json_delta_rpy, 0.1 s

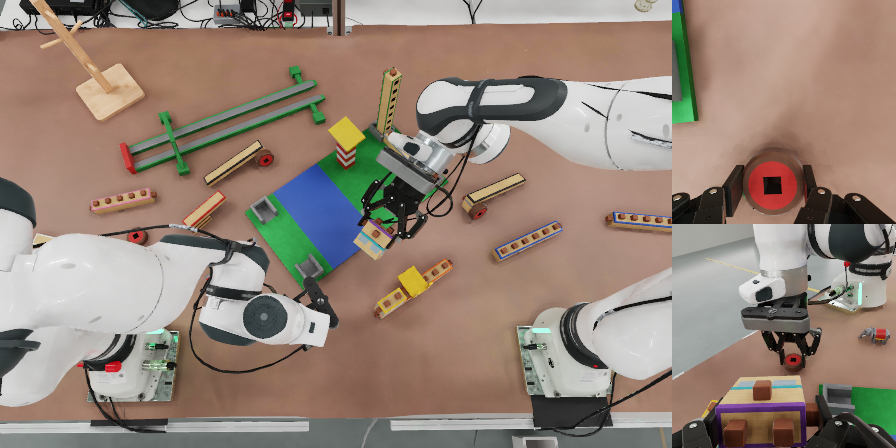R 197 -62 210, -65 56 -51, 68 73 -7, 75. L 31 110 23, 6 -8 -99, -85 -53 -1, 51. Camera -87 15 1036, 35 1 -94, -1 -100 -1

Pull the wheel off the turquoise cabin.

{"right": {"grip": 0.41}, "left": {"position": {"x": 0.0, "y": 0.0, "z": -1.0}, "grip": 0.13}}
